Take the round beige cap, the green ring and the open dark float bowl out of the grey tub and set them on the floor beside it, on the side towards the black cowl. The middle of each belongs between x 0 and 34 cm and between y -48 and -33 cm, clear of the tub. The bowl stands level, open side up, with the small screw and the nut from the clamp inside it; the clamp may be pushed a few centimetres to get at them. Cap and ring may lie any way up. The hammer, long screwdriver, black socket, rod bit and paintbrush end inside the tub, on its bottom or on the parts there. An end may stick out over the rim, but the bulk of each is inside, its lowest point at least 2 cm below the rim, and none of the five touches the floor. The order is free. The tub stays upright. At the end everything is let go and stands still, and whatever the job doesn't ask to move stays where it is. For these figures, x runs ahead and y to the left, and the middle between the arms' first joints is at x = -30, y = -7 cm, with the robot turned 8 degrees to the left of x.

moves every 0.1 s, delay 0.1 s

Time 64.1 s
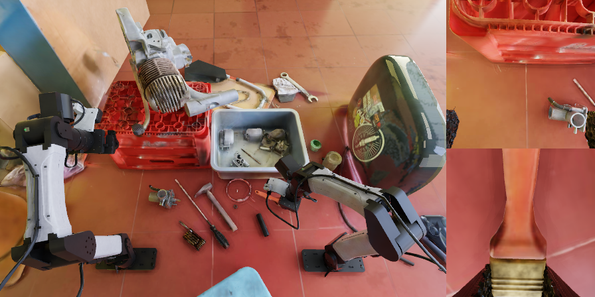C557 R555726330492600503541501591034 L406661355503588548600498497094

R498429508502491496490
R498434519501492495490
R497444533499495495490
R497455543498498494490
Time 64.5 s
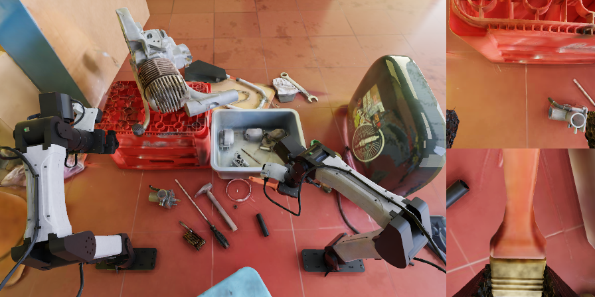C557 R548702337488599509533495594034 L406661355503588548600498497094

R498471554497503494490
R496480560498506495490
R493500563498509497490
R490516564498512498490
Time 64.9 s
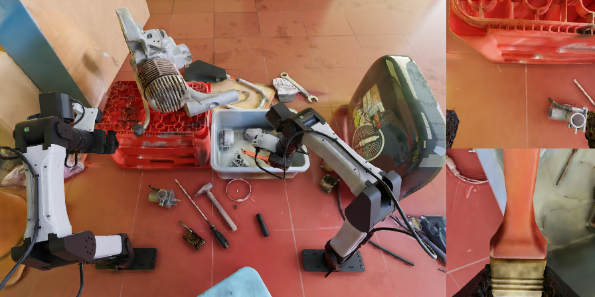C557 R542691358489599510537494593034 L406661355503588548600498497094

R490537555497515499490
R488551549497517500490
R490561537498517500490
R488564534501517502490
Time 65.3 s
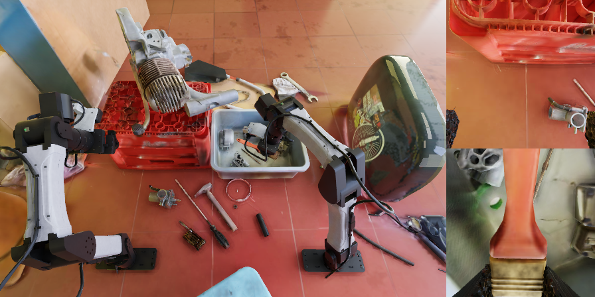C557 R537705373493600505547499588034 L406661355503588548600498497094

R491561527502515502490
R494562518501513501490
R498552512500509500490
R501541508500506500490
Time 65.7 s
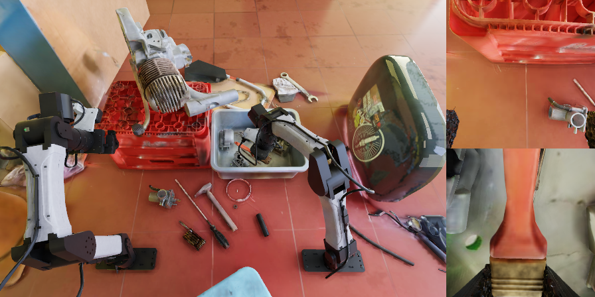C557 R534724379493600504558501582034 L406661355503588548600498497094

R503527506500504500490
R504519503
R504514501
R505512500
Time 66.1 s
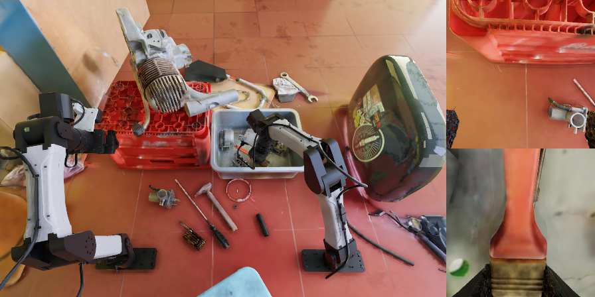C557 R534731380493600504560501580034 L406661355503588548600498497094

R506510500
R506509499
R506509499
R506509499
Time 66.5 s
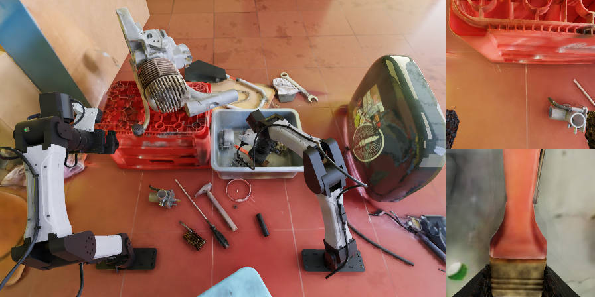C557 R534731381493600505560500580034 L406661355503588548600498497094

R505508499
R504506499
R503503500
R502501501
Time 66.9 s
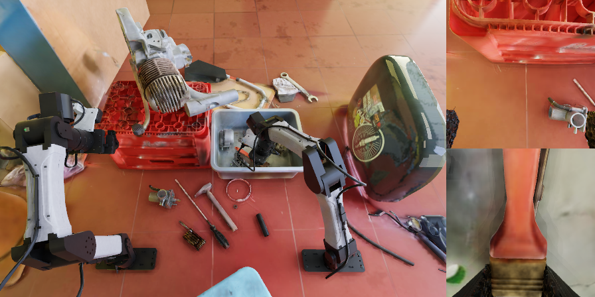C557 R534733380494600503560501580034 L406661355503588548600498497094

R502500502
R502500501
hold
hold
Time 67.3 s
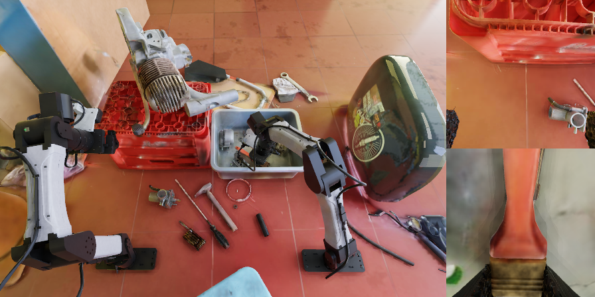C557 R535733380494600504561501579034 L406661355503588548600498498094

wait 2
R500500499500500500514
R500500500500500500510
R500499500500500500509
hold
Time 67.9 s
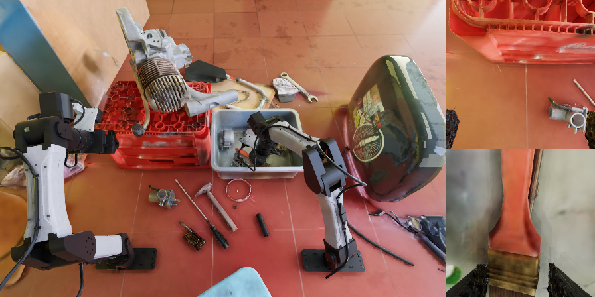C557 R535734380494600504561501579044 L406661355503588548600498498094

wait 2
R501491497499500499500
R503482494497500498500
R504463492496501498500
R504444492497502498500
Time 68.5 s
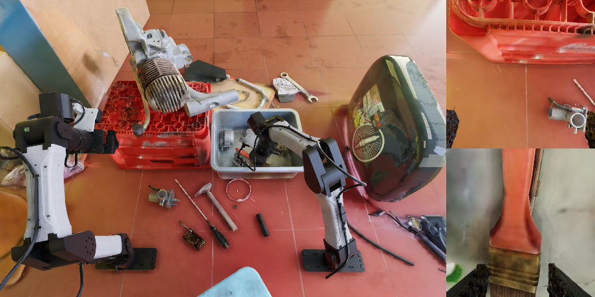C557 R535732380494600503561502579044 L406661355503588548600498498094

R504427488498506498500
R505417480499509498500
R505415464501513499500
R505415450503515500500
